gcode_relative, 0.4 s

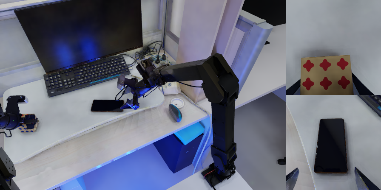R 425 -84 50, 33 69 -65, 89 -46 -4, 87. L 507 319 32, 47 -26 -84, -46 -89 2, 56. Camera -135 106 688, 62 -32 -72, -46 -89 0

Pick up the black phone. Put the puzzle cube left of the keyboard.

T1 G91 G1 X7.8 Y9.5 Z-11.7 A-0.1 B-0.1 C-0.5 S87.4
T2 G91 G1 X0.0 Y0.0 Z0.0 A0.0 B0.0 C0.0 S45.0
